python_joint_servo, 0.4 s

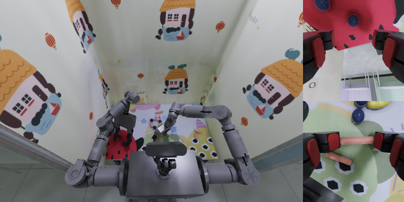R joints 19 101 137 69 -57 47 28, 397 -32 42, 17 12 -98, 59 -80 0, 62. L joints -1 97 -11 -36 -93 126 -23, 324 311 82, -46 20 -87, -44 -90 3, 106. Camera -124 56 1162, 65 -1 -76, -2 -100 0
right.servo_j([0.326, 1.766, 2.392, 1.201, -0.986, 0.820, 0.483])
right.gripper.move(0.062)
left.servo_j([-0.020, 1.699, -0.198, -0.621, -1.623, 2.195, -0.405])
left.gripper.move(0.106)

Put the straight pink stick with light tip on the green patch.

right.servo_j([0.326, 1.772, 2.379, 1.208, -0.989, 0.802, 0.493])
right.gripper.move(0.051)
